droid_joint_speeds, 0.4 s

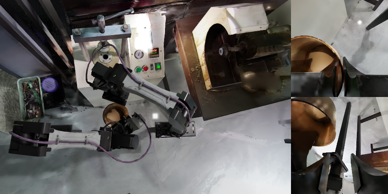R joints 59 106 92 -78 -9 -11, 141 -44 124, -15 4 -99, 92 -35 -16, 39. L joints -96 96 54 -19 -35 -33, 43 -50 46, 52 -46 -72, -76 -63 -16, 8. Camera 1 -7 1027, 16 -14 -98, -4 -99 14

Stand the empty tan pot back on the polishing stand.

[0.00, 0.00, 0.00, 0.00, 0.00, 0.00, 0.55, 0.01, 0.00, 0.00, 0.00, 0.02, 0.01, 1.00]
